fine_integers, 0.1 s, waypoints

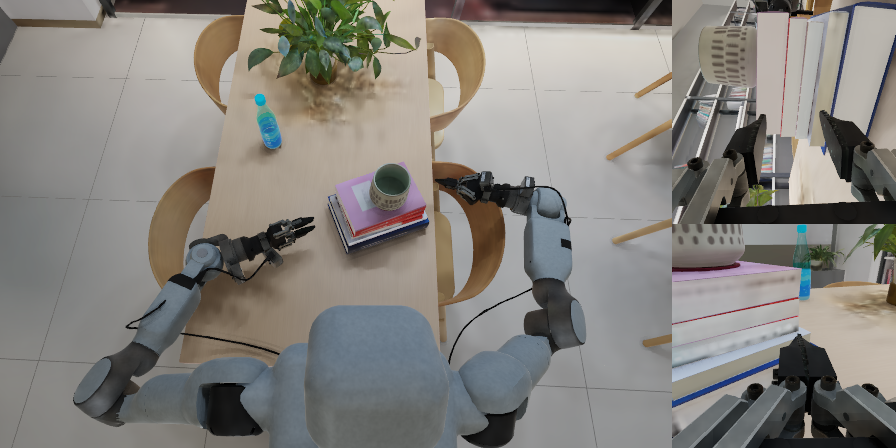R 580 -232 99, 27 96 -5, 96 -27 0, 0. L 439 125 107, 43 -90 -5, -13 -1 -99, 39. Camera 5 33 1141, 39 2 -92, 2 -100 -1
57969,-23229,9874,-14564,-10976,-13781,0,43885,12522,10691,-6000,20431,-19999,3909

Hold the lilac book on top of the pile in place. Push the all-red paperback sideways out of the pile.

58257,-23034,9731,-14444,-11079,-13678,0,43622,11473,10057,-3963,20935,-19517,3544
